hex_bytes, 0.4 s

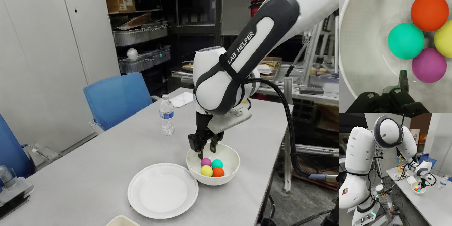R 98 438 556, 0 100 0, -85 0 -53, 54. Camera 519, -3 45 89, 100 7 0

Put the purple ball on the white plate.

8078028FE800800800626
